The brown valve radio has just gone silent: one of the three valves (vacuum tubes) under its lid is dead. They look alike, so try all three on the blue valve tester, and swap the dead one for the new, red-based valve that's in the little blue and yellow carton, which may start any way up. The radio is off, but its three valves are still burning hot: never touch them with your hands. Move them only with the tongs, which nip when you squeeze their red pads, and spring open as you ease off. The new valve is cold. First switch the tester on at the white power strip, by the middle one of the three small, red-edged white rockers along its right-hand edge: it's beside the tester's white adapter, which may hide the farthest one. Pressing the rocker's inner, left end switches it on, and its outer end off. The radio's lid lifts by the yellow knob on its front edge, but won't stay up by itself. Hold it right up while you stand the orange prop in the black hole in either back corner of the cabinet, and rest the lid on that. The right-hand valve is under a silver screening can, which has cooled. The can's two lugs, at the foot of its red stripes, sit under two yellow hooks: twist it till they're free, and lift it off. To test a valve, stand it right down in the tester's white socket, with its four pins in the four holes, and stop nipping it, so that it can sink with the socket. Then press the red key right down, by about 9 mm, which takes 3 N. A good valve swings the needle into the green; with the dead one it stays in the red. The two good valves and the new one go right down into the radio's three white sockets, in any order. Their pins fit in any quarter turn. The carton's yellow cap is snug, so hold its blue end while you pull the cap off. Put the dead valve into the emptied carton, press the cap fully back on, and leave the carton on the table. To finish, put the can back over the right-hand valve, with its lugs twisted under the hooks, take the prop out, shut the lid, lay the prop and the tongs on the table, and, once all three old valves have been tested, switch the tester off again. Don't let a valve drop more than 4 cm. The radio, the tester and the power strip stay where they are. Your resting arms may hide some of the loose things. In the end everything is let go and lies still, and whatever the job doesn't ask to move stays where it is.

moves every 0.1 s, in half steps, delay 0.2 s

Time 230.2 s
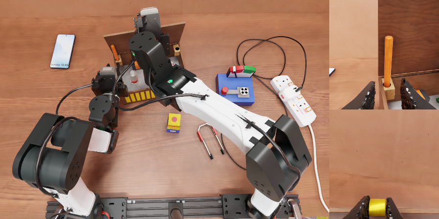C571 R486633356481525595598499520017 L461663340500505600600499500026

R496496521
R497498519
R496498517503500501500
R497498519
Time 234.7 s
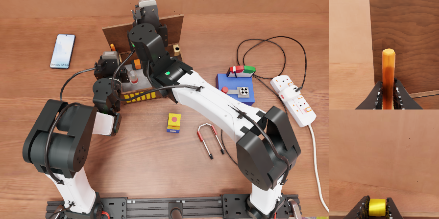C571 R484632362481521596598499520017 L461664353498505600600499502010

L499410492526500495500
L490440467516500497500
L482474443504500500500
L453494418
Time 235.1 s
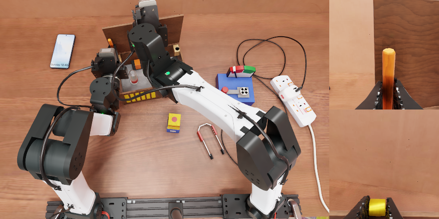C571 R484632362481521596598499520017 L460653352498495600600497502010

L430498408
L430488430
L447484453
L476484475504506500500
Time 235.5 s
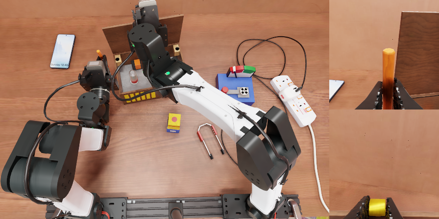C571 R484632362481521596598499520017 L450654339495497600600498505010

L494490485504506498500
L504494489
L502494488
L500494489
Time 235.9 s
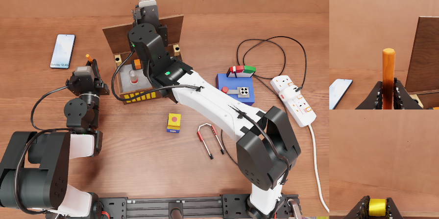C571 R484632362481521596598499520017 L447653337497496600600498503010

L498492490
L497492493
L498492494
L498498496
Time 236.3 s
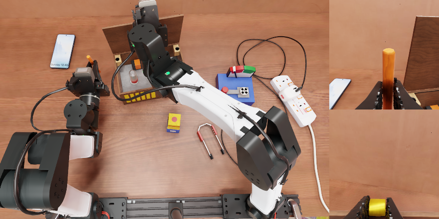C571 R484632362481521596598499520017 L447653336498495600600497502010

hold
hold
R503508472496500500500
R507512447491498500500
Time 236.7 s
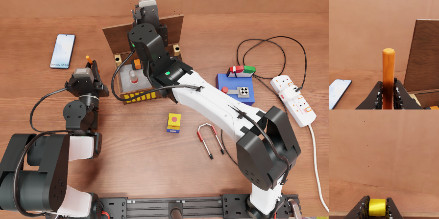C571 R484632362481521596598499520017 L447652336498495600600497502010

R513524420484498498500
R520532404481500497500
R517528427486500497500
R515536430486502497500
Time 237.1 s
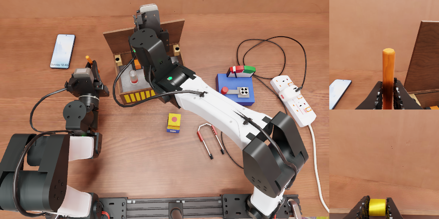C571 R486633354480526595598500521017 L447652336498495600600497502010

R517546423484502498500
R514542433486502497500
R514550433484502498500
R516562426483502496500
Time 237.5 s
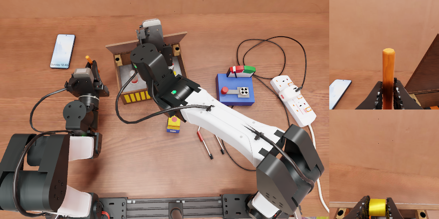C571 R488637346480531593598500521017 L447652336498495600600497502010

R513556435484502498500
R514564437484502498500
R513576435481502497500
R512568442483502496500
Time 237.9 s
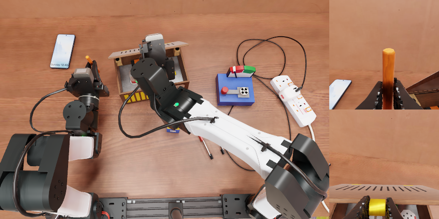C571 R489642338481536591598500521017 L447652336498495600600497502010

R512576447483502496500
R513590444481500497500
R512582451483500496500
R510588457481500497500
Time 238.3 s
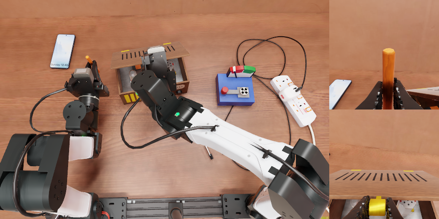C571 R491650331482542589598500521017 L447652336498495600600497502010

R507590460481500497500
R506586465483500496500
R505584472483500496500
R503578477486500497500
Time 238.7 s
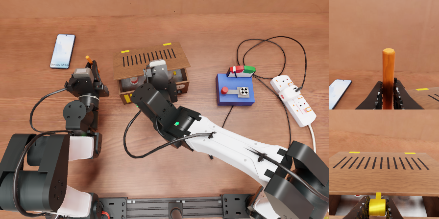C571 R492659326482548586598499520017 L447652336498495600600497502010

R503574481486500497500
R504564483488500498500
R502544488491498500500
R501530493
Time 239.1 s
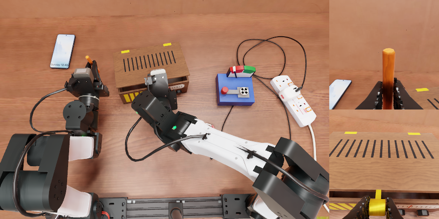C571 R492668324483554582598499520017 L447652336498495600600497502010

R502524495
R502526495496500500500
R502526495
R503522497
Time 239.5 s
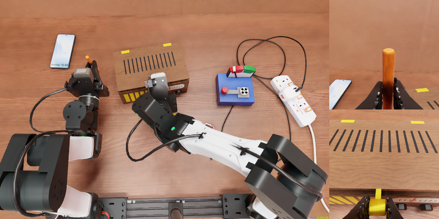C571 R492672323484556581598499520017 L447652336498495600600497502010

R503518497
R503510497
R503506497
R503502497
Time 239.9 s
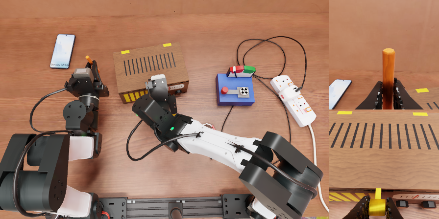C571 R492675323484557580598499520017 L447652336498495600600497502010

R503502497
R503502497
R504502498
R504502498
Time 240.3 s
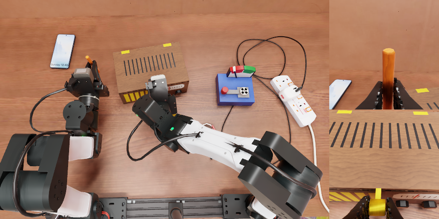C571 R492675323483557580598499521017 L447652336498495600600497502010

R504502498
R504500498
R504500498
R503500497
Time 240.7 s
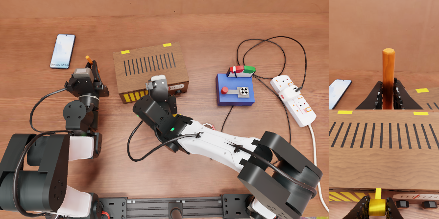C571 R492675323483557581598500521017 L447652336498495600600497502010

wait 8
R500488496501500502520 L499512492487500499500
R499476494503500503520 L499526483472500501500
R501456471505500502512 L498514479462500499500
R502436449506500504500 L497496482461500500500
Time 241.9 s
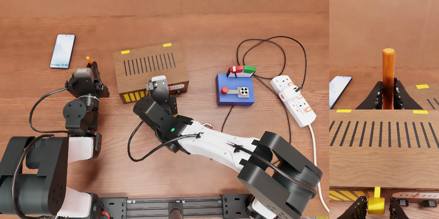C571 R493676322484557580598499520036 L447656335498505600600498502010

R496412430502502510500 L495494478456500499500
R488396422499506518500 L498494479455500498500
R533432440494512516500 L498508475451502497500
R573464462490514513500 L500516474448502496500
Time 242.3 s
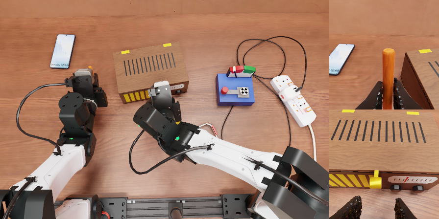C571 R496668311485560578598497520036 L446663327497540591600499504010

R615486479481520511500 L500526474444502496500
R640502487469522509500 L500532476441502495500
R640498496465524515464 L499536478441502495500
R632496497462522519464 L500546476439502496500
